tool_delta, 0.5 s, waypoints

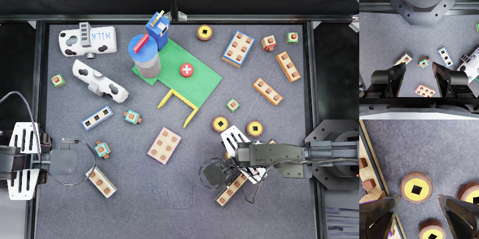R 164 804 -1, -2 100 1, -55 -2 84, 52. L -312 651 -12, 1 100 0, 0 0 100, 53. Camera 844, 0 99 12, 100 0 0

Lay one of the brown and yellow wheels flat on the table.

R497496523502498501502 L500500500500500500501
